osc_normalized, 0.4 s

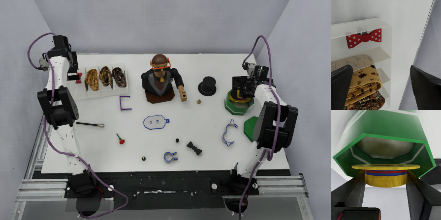R 439 -396 75, 63 3 -78, -5 100 -1, 70. L 567 443 110, 44 34 -83, 85 14 51, 85. Camera -170 17 962, 50 -3 -87, -2 -100 3

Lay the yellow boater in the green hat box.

[-0.010, 0.002, -0.074, 0.000, 0.000, 0.000, 0.38, 0.000, 0.000, 0.000, 0.000, 0.000, 0.000, -0.88]
